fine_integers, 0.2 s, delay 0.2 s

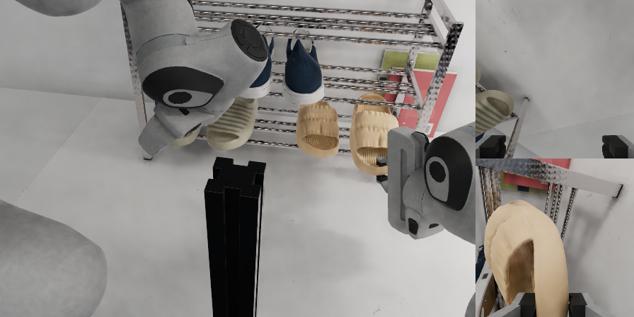R 445 -184 148, 81 46 -37, -32 -18 -93, 24. L 389 227 238, 26 54 -80, -91 42 0, 77. Camera -225 4 704, 76 12 -64, 16 -99 0
44542,-18402,14796,-17373,10101,-6818,2404,38879,22718,23842,-13776,21563,4557,7749

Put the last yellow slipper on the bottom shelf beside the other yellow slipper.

52310,-19282,10764,-17646,10371,-6787,0,38879,22718,23842,-13775,21564,4557,7800
